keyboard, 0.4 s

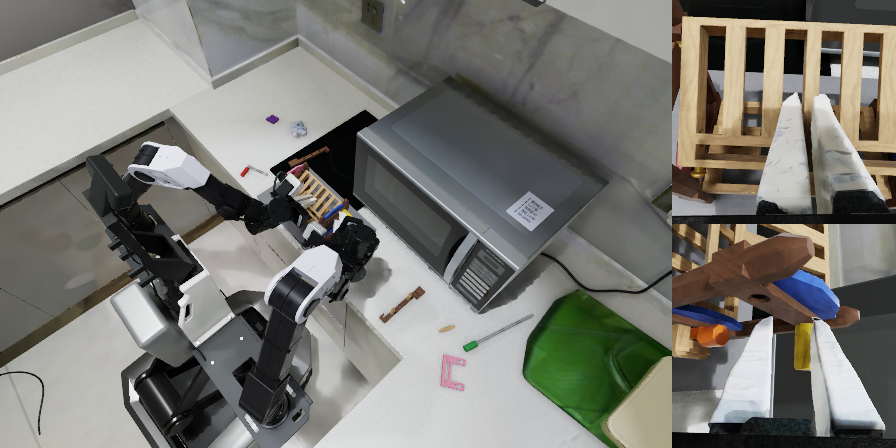R 10 850 542, -15 30 94, 43 -84 34, 26. L -69 864 609, 70 37 62, 66 0 -75, 8. Camera 989, 0 85 53, 100 0 0

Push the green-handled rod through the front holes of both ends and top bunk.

R> d41 r1 s55 k3 e12 j9 L> d10 f10 w11 i9 l10 x2
